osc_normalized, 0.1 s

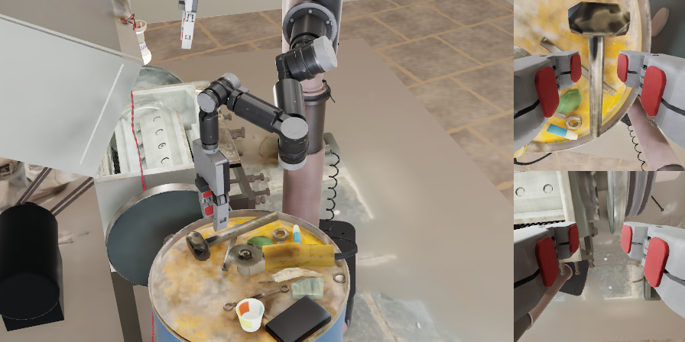R 505 -291 224, 16 9 -98, 24 -97 -5, 64. L 238 606 99, 0 -1 -100, 58 -81 1, 55. Base. Head 14 58. Camera -57 1996 1378, 9 -79 -61, -99 -12 0

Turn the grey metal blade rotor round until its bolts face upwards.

[0.106, 0.041, -0.058, 0.030, -0.037, 0.027, -0.20, 0.000, 0.000, 0.000, 0.000, 0.000, 0.000, -0.03, 0.000, 0.000, 0.000, 0.000, 0.000]
